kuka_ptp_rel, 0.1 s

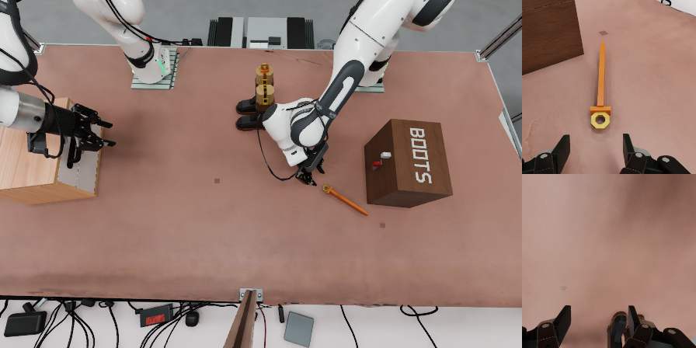R joints -16 0 12 -120 26 104 57, 489 -453 286, -19 44 -88, -94 -33 4, 66. L joints -30 38 -12 -105 61 116 -138, 550 256 61, 39 59 -71, 83 -56 0, 60. Camera 836 32 936, -32 -1 -95, -2 100 0

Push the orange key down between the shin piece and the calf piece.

R: GRIP(66.2)
L: PTP_REL {A1 0.14, A2 0.56, A3 0.60, A4 0.09, A5 0.51, A6 0.77, A7 -0.13}
L: GRIP(59.4)
